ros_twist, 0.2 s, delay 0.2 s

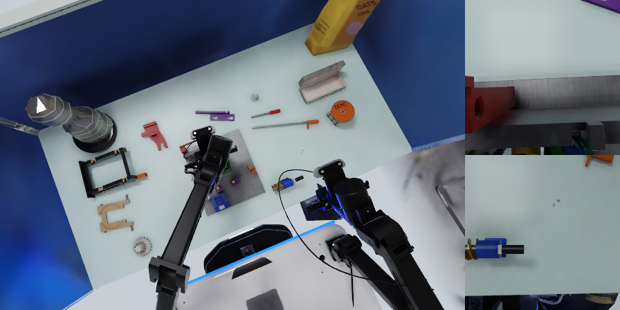R 221 -282 194, 47 -1 -88, -1 -100 0, 21. L 452 -19 51, 43 -2 -90, -5 -100 -1, 21. Camera 284 -35 968, 14 -6 -99, -37 -93 0

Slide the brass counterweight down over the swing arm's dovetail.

right_twist: {linear: {x: 0.000, y: 0.000, z: 0.000}, angular: {x: 0.00, y: 0.00, z: 0.00}}
right_gripper: {position: 0.021}
left_twist: {linear: {x: 0.000, y: 0.000, z: 0.001}, angular: {x: -0.02, y: 0.02, z: 0.01}}
left_gripper: {position: 0.000}
